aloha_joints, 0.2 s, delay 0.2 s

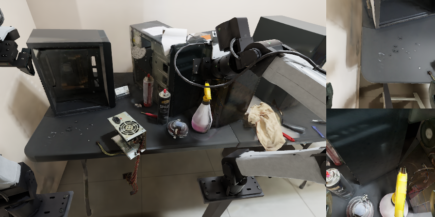R joints 23 52 64 -48 19 12, 273 -253 310, 83 0 -56, 1 -100 2, 98. L joints 14 77 98 -85 5 11, 269 359 313, 45 2 -89, 3 -100 -1, 98. Camera -244 -3 566, 77 -15 -62, -14 -99 7
[0.237, 1.342, 1.702, -1.477, 0.088, 0.193, 1.00, 0.404, 0.909, 1.115, -0.839, 0.334, 0.214, 1.00]

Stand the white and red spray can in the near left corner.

[0.118, 1.296, 1.585, -1.341, 0.134, 0.176, 0.71, 0.404, 0.909, 1.115, -0.839, 0.334, 0.214, 1.00]
